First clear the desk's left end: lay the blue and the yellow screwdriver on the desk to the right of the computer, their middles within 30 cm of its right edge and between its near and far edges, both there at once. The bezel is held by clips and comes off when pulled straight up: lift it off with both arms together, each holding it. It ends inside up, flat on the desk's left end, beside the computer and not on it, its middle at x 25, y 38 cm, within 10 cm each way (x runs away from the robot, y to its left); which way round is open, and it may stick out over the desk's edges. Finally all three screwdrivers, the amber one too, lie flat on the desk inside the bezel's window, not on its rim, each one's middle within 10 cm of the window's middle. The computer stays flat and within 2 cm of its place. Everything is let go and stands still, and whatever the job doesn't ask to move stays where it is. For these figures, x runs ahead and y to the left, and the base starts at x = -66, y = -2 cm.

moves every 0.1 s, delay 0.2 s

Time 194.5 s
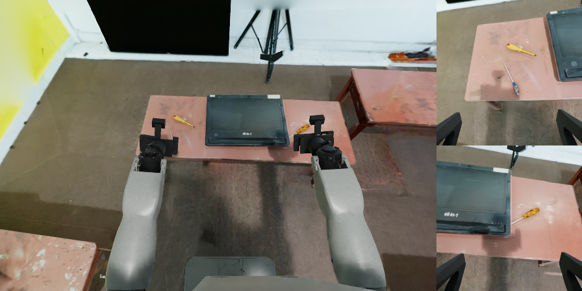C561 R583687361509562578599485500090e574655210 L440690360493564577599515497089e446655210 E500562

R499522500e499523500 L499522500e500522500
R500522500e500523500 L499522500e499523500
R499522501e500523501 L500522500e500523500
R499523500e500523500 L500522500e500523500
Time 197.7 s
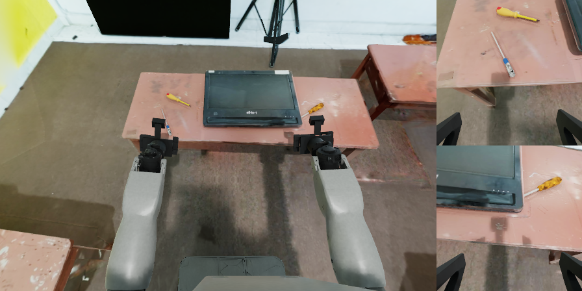C562 R586684357509562578599485500090e577652206 L442686355492563577599515497089e449651204 E500562

R499503501e500507501 L499503501e499507500
R499504500e500507500 L499505501e499506500
R499504500e500505500 L499505500e500505500
R500504501e500506501 L500504500e500506500
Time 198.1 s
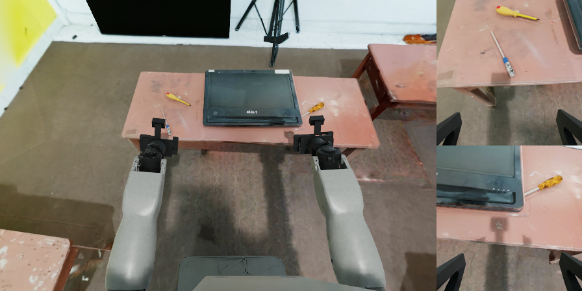C561 R585683361509562578599485500090e577651210 L442685359492563577599515497089e449651209 E500562

R499504501e500506501 L500503500e500506500
R499503501e500505500 L499504500e499505500
Re500503500 L499503500e499503500
Re500502501 Le500502500
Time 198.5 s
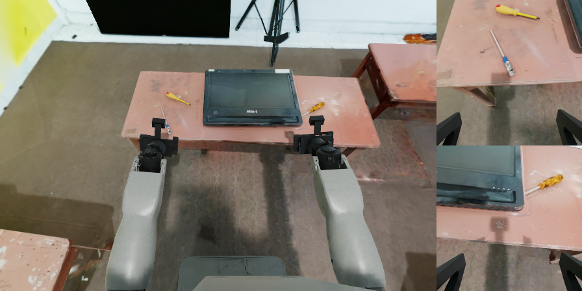C561 R585683361509562578599485500090e577651211 L442685359492563577599515497089e449650209 E500562

Re500502501 Le500502500
Re500502500 Le500502500
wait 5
R500502499
hold
hold
B505499499
B510499498
B515498498
B518497497
B519497497
B519496496
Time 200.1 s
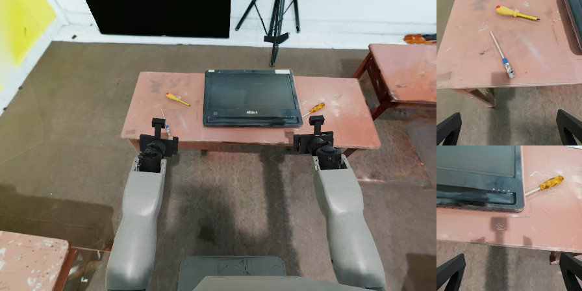C561 R586683362509563578599485500090e577651211 L442685360492563577599515497089e449650209 E500562

B519496496
B520496496
B520496496
B520497496
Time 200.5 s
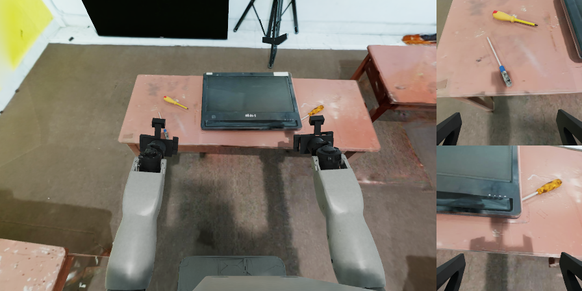C562 R588685357510563577599485499090e577653207 L445687358493563577599515496089e449652207 E500562

B520497496
B519497496
B519496496
B519496496
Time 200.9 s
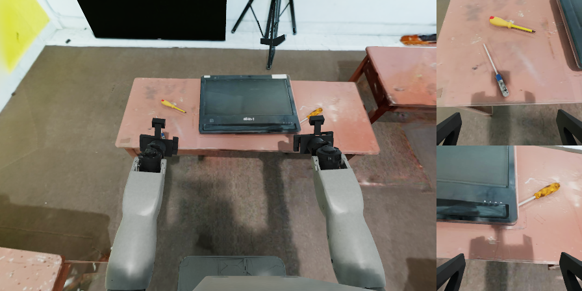C562 R588681359508563578599485502090e582649208 L445683355491563577599515499089e454649205 E500562

B519496496
B519496496
B520496496
B520496496
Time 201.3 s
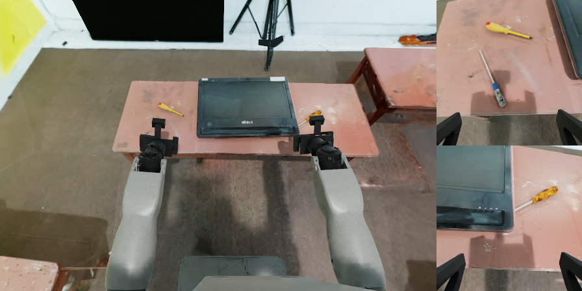C562 R588684362509563578599485501090e581651211 L445686359492563577599515498089e453651209 E500562

B520496496
B520497496
B519497496
B519497496
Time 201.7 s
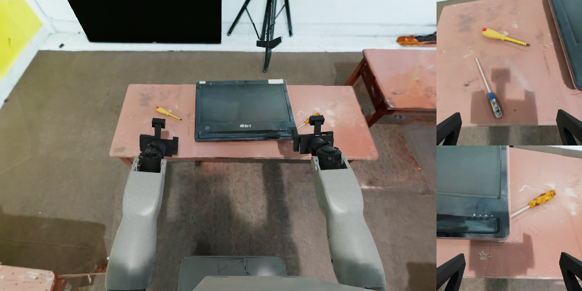C561 R591680365509563578599485500090e582647214 L447682364492563577599515497089e454647213 E500562

B519496496
B519496496
B519496496
B520496496
